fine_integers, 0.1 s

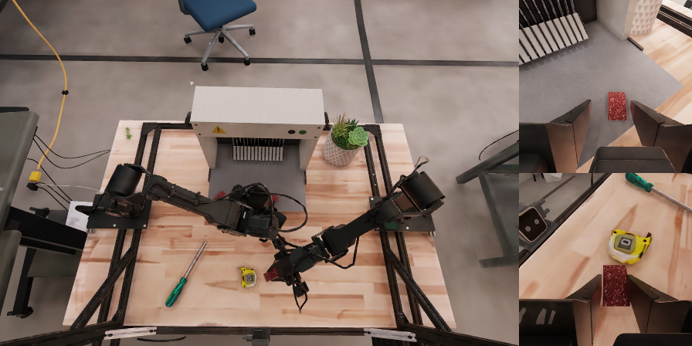R -208 -40 49, -32 69 -65, 91 42 0, 25. L 16 -19 116, 63 -44 -64, -58 -82 0, 42. Camera -257 7 932, 41 0 -91, 1 -100 1
-20846,-4016,4890,-12702,-19758,-5856,2497,1603,-1883,11636,25133,-7945,11712,4217

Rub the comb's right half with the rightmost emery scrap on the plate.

-20853,-4018,4902,-12702,-19758,-5856,0,1626,-2389,11579,25120,-7941,11724,4202
